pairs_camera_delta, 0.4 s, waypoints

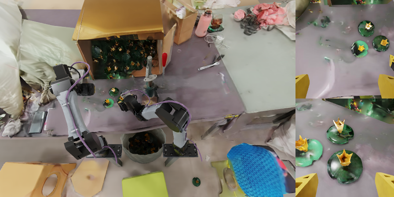R -152 9 1047, -51 -36 78, 81 -51 29, 62. L -345 -49 845, -2 -3 100, 100 -1 2, 76. Camera 1002, 1 -49 -87

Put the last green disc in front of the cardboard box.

R: position x=+1 y=-3 z=-5 rotation rx=+0.4 ry=-0.3 rz=+0.8 grip=+1 | L: rotation rx=+0.1 ry=+0.0 rz=+0.0 grip=-1
